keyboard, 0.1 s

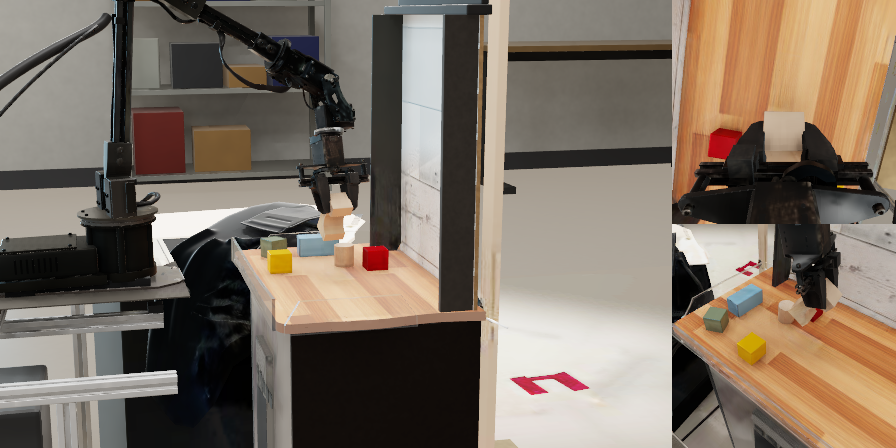R 0 253 1373, 10 96 -25, -92 0 -39, 29. Camera 357, 0 20 98, 100 1 0

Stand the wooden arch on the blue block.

> a3 w8 i2 e4 j1 x29
